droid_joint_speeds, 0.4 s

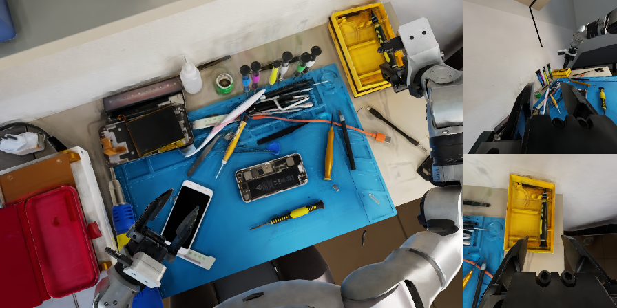R joints -31 -59 1 27 29 55 27, 326 -381 66, 58 -8 -81, 4 -99 12, 54. L joints 15 41 -15 -24 -15 -31 -25, 201 49 163, 55 -82 15, -75 -56 -35, 41. Camera 131 -5 867, 16 -6 -99, -32 -95 0

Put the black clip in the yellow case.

[0.39, -0.17, -0.14, -0.23, 0.10, -0.13, 0.21, 0.33, 0.00, 0.00, 0.00, 0.00, 0.00, 0.00, 0.00, 0.51]
